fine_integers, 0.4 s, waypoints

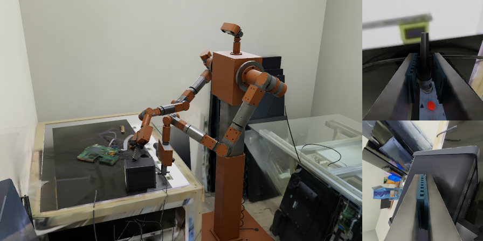R 646 183 148, 45 68 -57, 28 -72 -63, 0. L 499 187 40, 8 0 -100, 11 99 1, 16. Camera 945 1677 896, -32 -88 -34, -94 34 0
64645,18323,14842,-22734,-1111,-7046,0,49915,18738,3967,1620,30558,84,1598

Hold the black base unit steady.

64589,18207,14520,-22832,-1113,-6970,0,50514,18924,2797,1580,30532,86,0
